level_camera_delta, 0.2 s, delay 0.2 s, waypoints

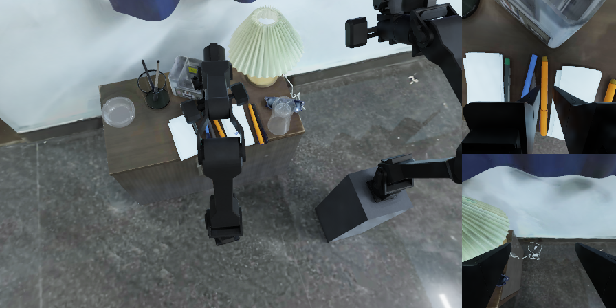R 348 616 629, -18 64 75, 97 -2 25, 86. L -42 850 513, -7 98 17, 92 0 40, 17. Camera 900, 1 91 41, 100 -1 0

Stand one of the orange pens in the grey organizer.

R500500500500500500500 L500523502499500500501
